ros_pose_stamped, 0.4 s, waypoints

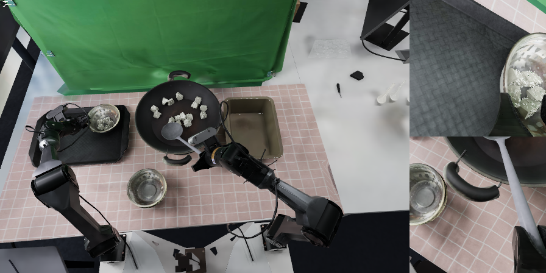R 231 -58 257, 39 33 -86, 52 -85 -9, 15. L 490 454 98, 62 -9 -78, 32 -88 36, 33. Camera -94 -42 1026, 46 -2 -89, -6 -100 -1
right_pose: {position: {x: 0.2311, y: -0.0575, z: 0.2565}, orientation: {x: -0.932, y: -0.248, z: -0.240, w: 0.111}}
right_gripper: {position: 0.0147}
left_pose: {position: {x: 0.4898, y: 0.4542, z: 0.0976}, orientation: {x: 0.918, y: 0.213, z: 0.310, w: 0.123}}
left_gripper: {position: 0.0329}

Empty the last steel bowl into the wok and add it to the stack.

right_pose: {position: {x: 0.2315, y: -0.0577, z: 0.2559}, orientation: {x: -0.932, y: -0.248, z: -0.239, w: 0.109}}
right_gripper: {position: 0.0000}
left_pose: {position: {x: 0.5055, y: 0.4532, z: 0.0741}, orientation: {x: 0.918, y: 0.213, z: 0.310, w: 0.122}}
left_gripper: {position: 0.0331}
